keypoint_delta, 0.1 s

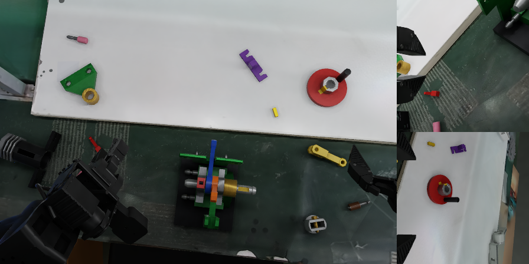R 358 777 133, -16 60 78, 98 0 20, 108. L -182 808 114, -2 84 55, -78 33 -53, 32. Camera 893, 0 98 19, 100 0 0

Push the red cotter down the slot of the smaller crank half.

R500500500496500499504500501 L514517485462488501471498508
